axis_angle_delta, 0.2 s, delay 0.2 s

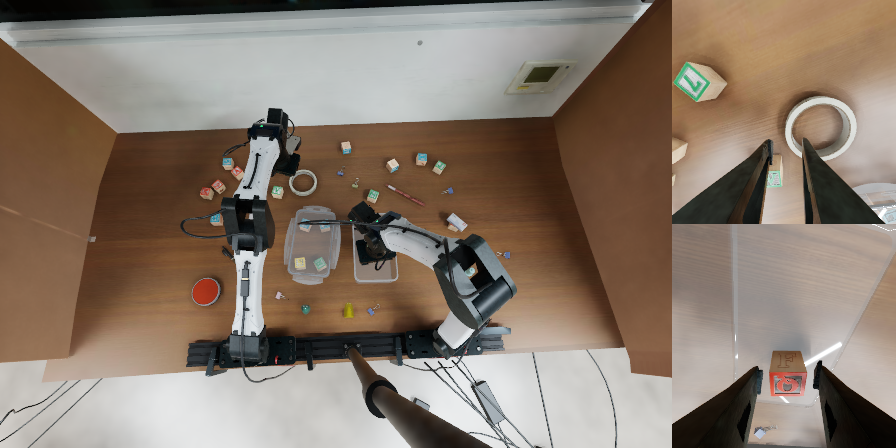R 250 -83 29, 0 1 -100, 14 -99 -1, 49. L 540 170 59, 16 -6 -98, -32 -95 0, 27. Camera 15 41 918, 36 -2 -93, -5 -100 0

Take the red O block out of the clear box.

right position: 0.0 0.0 0.0; rotation: -0.04 0.07 -1.00 0.2; gripper: 1.9
left position: 0.0 0.0 0.0; rotation: 0.57 -0.60 0.56 0.1; gripper: 2.6
